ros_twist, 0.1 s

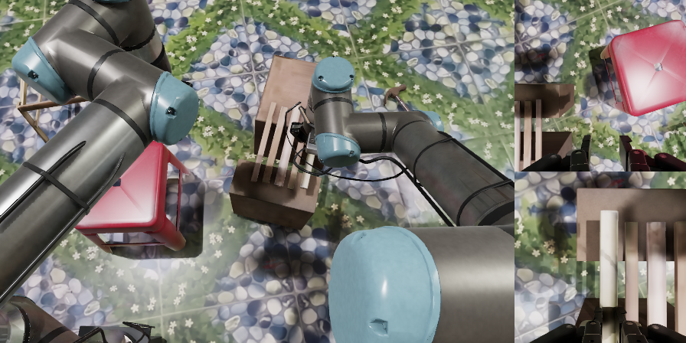R 529 -150 293, 0 0 -100, 22 97 0, 17. L 503 178 523, 0 1 -100, 22 98 1, 34. Camera 124 -25 1156, 36 2 -93, 3 -100 -1

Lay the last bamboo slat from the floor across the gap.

right_twist: {linear: {x: 0.000, y: 0.004, z: -0.039}, angular: {x: 0.00, y: 0.00, z: 0.00}}
right_gripper: {position: 0.000}
left_twist: {linear: {x: 0.000, y: 0.000, z: 0.000}, angular: {x: 0.00, y: 0.00, z: 0.00}}
left_gripper: {position: 0.034}
